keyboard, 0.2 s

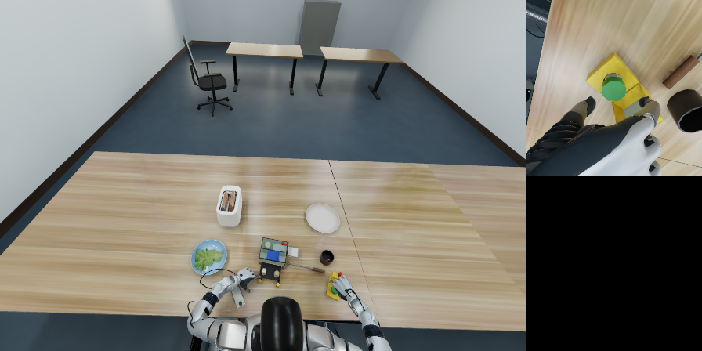R 392 1058 244, 14 98 13, -43 -6 90, 50, tips 10 68 137, 11 133 135, -5 80 89, -20 82 88, -33 86 82. L -17 1129 277, 36 88 -31, 67 -1 74, 69, tips -11 60 136, -14 146 129, 7 81 87, 20 83 85, 34 87 79. Camera 1147, 2 74 68, 100 -3 0

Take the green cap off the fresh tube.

R> d1 f6 z4 L> z3
